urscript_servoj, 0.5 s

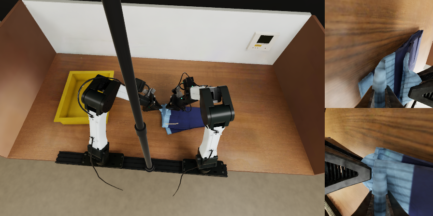R joints 12 106 57 -25 -42 17, 317 -58 59, 3 69 -72, 4 -72 -69, 11. L joints -21 117 55 -1 50 -40, 323 -11 38, 1 -82 -57, 11 -56 82, 11. Camera -192 -47 912, 51 2 -86, 7 -100 2
servoj([0.2154, 1.8562, 0.9935, -0.4379, -0.7403, 0.2924]) # right
rq_move(226) # right
servoj([-0.3703, 2.0368, 0.9656, -0.0211, 0.8692, -0.6911]) # left
rq_move(226) # left

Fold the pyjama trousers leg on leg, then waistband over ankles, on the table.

servoj([0.1222, 1.7498, 1.0879, -0.7081, -0.7939, 0.2021]) # right
rq_move(255) # right
servoj([-0.4128, 1.9104, 0.9832, -0.0267, 0.9012, -0.8207]) # left
rq_move(255) # left
